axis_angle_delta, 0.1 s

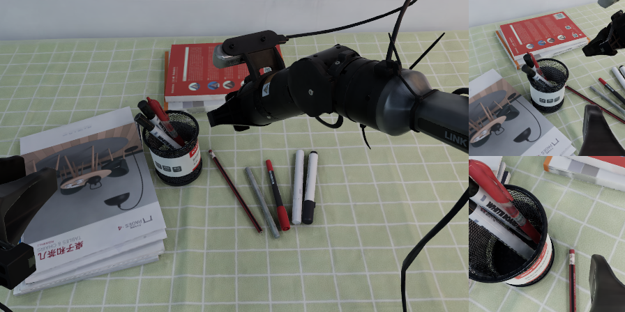R 443 50 131, 51 44 -74, 50 -85 -15, 21. L 200 209 306, 83 -35 -42, -39 -92 0, 26. Camera 21 32 558, 62 3 -78, 2 -100 -3

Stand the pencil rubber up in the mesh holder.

right position: -1.5 -0.4 -3.4; rotation: -0.37 0.93 -0.01 11.9; gripper: 2.0
left gripper: 2.7
